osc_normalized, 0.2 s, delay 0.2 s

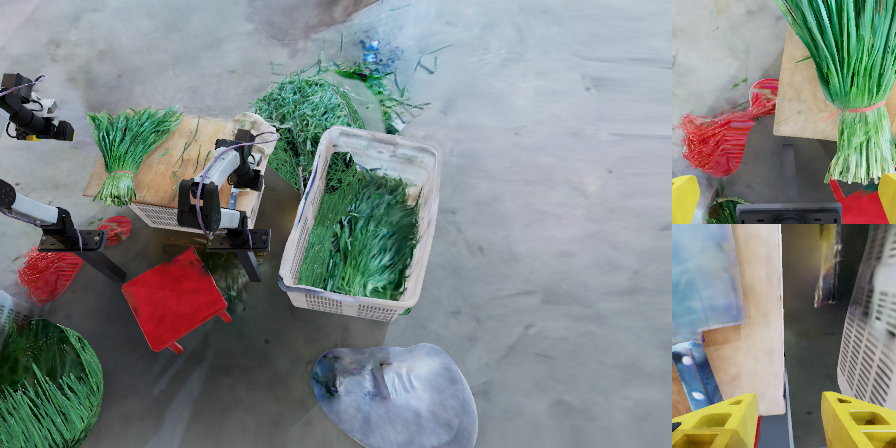R 164 -321 81, 9 -6 -99, -17 -98 5, 32. L 243 277 252, 24 0 -97, -1 -100 0, 94. Camera -618 -603 1333, 46 0 -89, -1 -100 0

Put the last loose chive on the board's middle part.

[-0.028, -0.339, -0.016, 0.008, 0.016, -0.010, 0.29, 0.000, 0.000, 0.000, 0.000, 0.000, 0.000, -1.00]
